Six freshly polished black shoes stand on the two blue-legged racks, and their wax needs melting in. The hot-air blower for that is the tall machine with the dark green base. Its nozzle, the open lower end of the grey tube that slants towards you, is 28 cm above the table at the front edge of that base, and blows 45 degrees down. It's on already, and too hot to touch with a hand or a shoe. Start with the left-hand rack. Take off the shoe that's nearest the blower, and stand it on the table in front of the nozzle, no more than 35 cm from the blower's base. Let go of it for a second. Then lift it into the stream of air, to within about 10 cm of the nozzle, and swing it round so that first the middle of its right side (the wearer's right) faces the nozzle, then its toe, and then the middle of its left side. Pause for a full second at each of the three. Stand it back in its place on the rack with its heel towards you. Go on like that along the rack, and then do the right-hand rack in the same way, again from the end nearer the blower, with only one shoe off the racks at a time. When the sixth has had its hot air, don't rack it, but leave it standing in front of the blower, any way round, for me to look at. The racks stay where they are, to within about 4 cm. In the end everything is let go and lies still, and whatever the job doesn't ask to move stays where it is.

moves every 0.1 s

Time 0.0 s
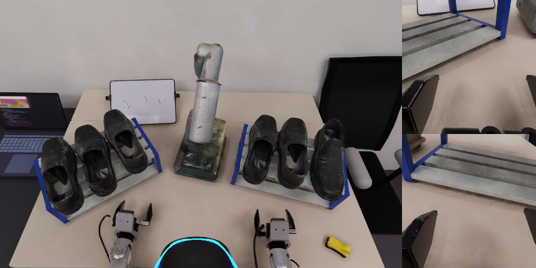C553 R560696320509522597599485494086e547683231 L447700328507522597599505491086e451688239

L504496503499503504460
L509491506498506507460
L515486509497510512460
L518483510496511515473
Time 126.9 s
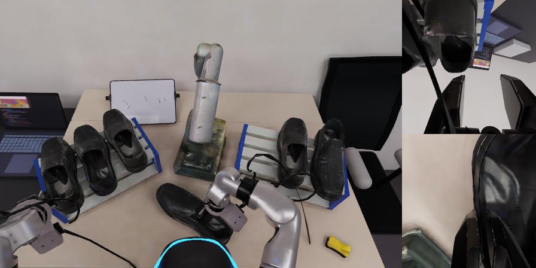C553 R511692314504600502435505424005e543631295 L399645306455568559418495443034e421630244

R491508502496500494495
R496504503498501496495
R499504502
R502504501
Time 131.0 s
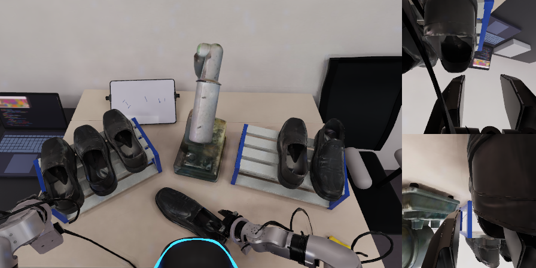C553 R511692312446568550435503424038e573640270 L399645306455568559418495443034e421630244

R500503494
R500502496
R500501498
hold
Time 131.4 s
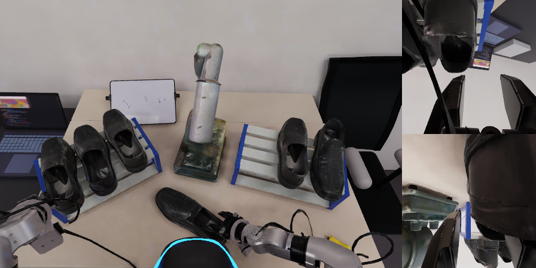C553 R512692311446568549435503424038e574640270 L399645306455568559418495443034e421630244

hold
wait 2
R499504500
R498507501
R498509502
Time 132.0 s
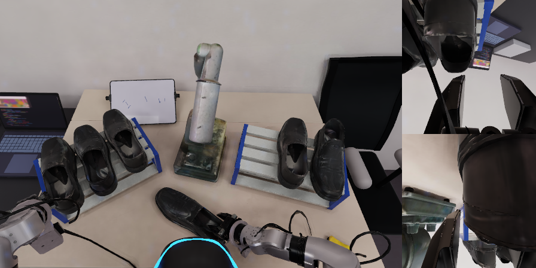C553 R511694310445568548436502423038e573641270 L399645306455568559418495443034e421630244

R501506503
R500506503
R499506504
R497507504
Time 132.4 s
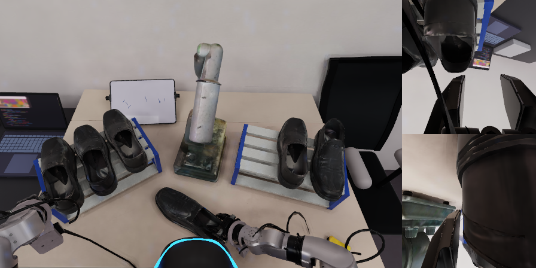C553 R510696311445568548436502423038e573643271 L399645306455568559418495443034e421630244

R499505504
R501503503500500499462
R501502502500500499462
R501502501500500499476
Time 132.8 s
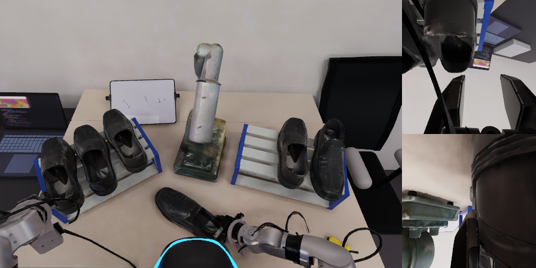C553 R510697312446568550434504425006e572644272 L399645306455568559418495443034e421630244

R497501497499499501494
R498501497499499501494
R498501497499499501494
R498501497
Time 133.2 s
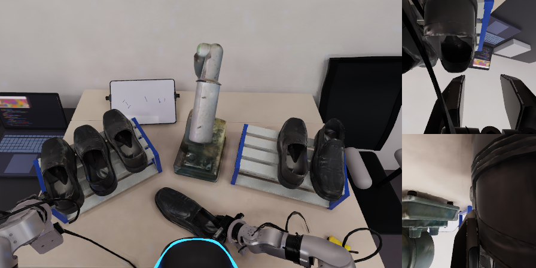C553 R510697312446568550434504425006e572643272 L399645306455568559418495443034e421630244

R498501497
R498501497
R498501497
R498501498
R498501498
R498501498
R498501498
R499488499500498500494
R499474501
R502458509505495498494
R504446521512493498494
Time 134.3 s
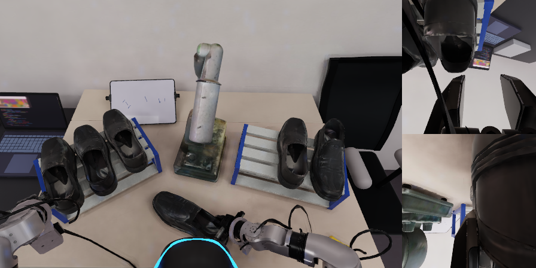C553 R511690311445570546440505420006e573638271 L399645306455568559418495443034e421630244

R505440525516490497494
R506439523516489496494
R507439522516490496494
R508438522516492497494
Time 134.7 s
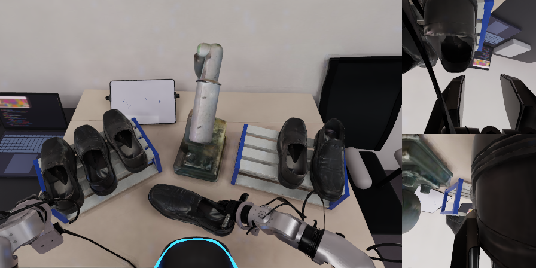C553 R512672315440567544455518412006e573630267 L399645306455568559418495443034e421630244

R508442522516493498494
R508444521517494499494
R506452525517496499494
R504457528518497500494
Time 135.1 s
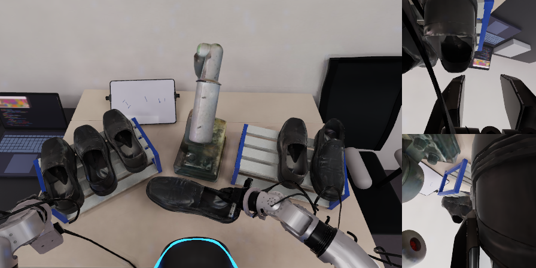C553 R513659319437563545466529411006e573626265 L399645306455568559418495443034e421630244

R503468523514500501494
R504475517511502502494
R503480512509503502494
R502481512509503502494
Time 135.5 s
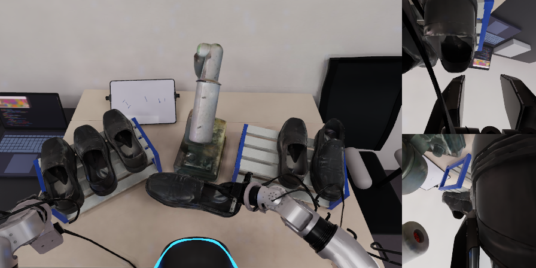C553 R513657321436562545468532411006e573626266 L399645306455568559418495443034e421630244

R502481512509503502494
R502481512508503502494
R502485509506503502494
R502491506504502501494
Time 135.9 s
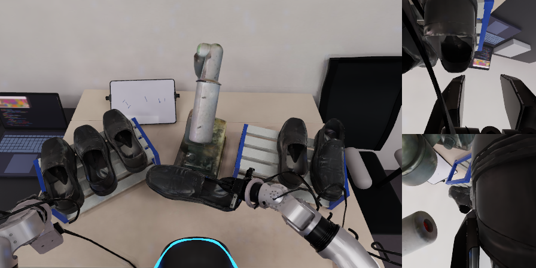C553 R513653324437558551465537414006e573626266 L399645306455568559418495443034e421630244

R501496503
R500498501
hold
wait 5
R500503496496500505494
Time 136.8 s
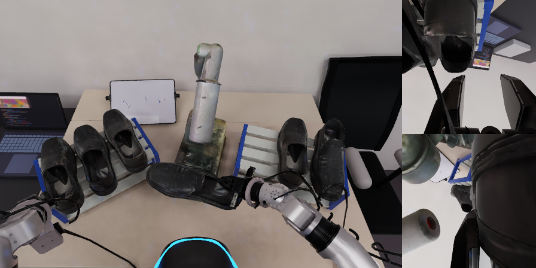C553 R514652324436557552465538415006e573626266 L399645306455568559418495443034e421630244

R501506492493500509494
R500511492489501515494
R496514493486501518494
R494516496486501520494
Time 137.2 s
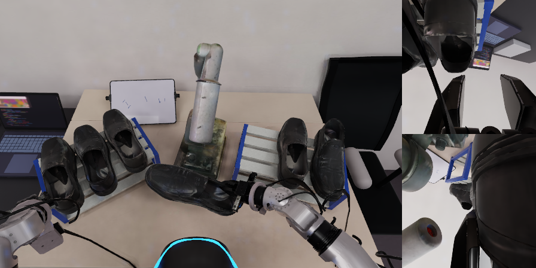C553 R514656322430554548460525412006e574627264 L399645306455568559418495443034e421630244

R495516498486502521494
R495517497486502522494
R495516496487503522494
R495516494487504522494
